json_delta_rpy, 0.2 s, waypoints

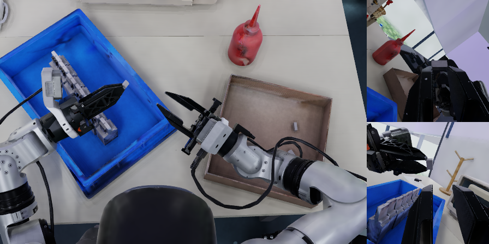R 286 -20 172, 49 83 27, 74 -56 38, 20. L 302 58 184, 50 -85 18, -58 -17 80, 15. Camera -1 0 861, 34 -6 -94, -1 -100 6

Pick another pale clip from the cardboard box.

{"right": {"position": {"x": -7.8, "y": -22.8, "z": -9.0}, "rotation": {"roll": -5.3, "pitch": 10.7, "yaw": 0.9}}, "left": {"position": {"x": 8.1, "y": 32.0, "z": -5.8}, "rotation": {"roll": 8.0, "pitch": -4.7, "yaw": 0.1}, "grip": 0.00}}
